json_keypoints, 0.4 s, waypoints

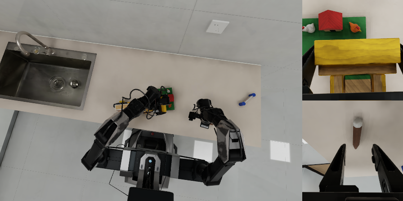R 315 -330 58, -4 -34 -94, 98 -19 2, 37. L 377 -33 122, 15 -65 -75, -98 -21 -1, 95. Camera 239 20 950, 18 3 -98, 13 -99 -1
{"right": {"points": [320.1, -288.5, 170.1, 286.8, -324.2, 56.9, 342.7, -334.9, 58.1]}, "left": {"points": [359.1, 45.4, 211.2, 320.4, -44.9, 121.3, 433.2, -20.2, 122.1]}}

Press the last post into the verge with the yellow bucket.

{"right": {"points": [317.9, -295.9, 129.8, 282.4, -331.8, 17.1, 339.6, -343.0, 17.7]}, "left": {"points": [359.4, 45.2, 211.6, 340.5, -40.4, 121.7, 412.8, -24.3, 121.8]}}
